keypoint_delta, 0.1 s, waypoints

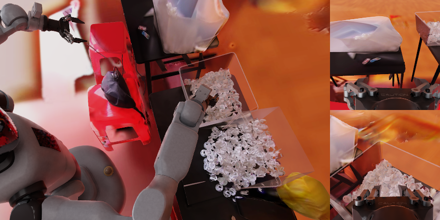R 209 1029 478, 45 67 59, 80 0 -60, 40. L -370 1009 775, 80 57 19, 21 3 -98, 101. Camera 1218, 0 93 36, 100 0 0

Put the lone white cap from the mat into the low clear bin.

R496494499495502501502502496
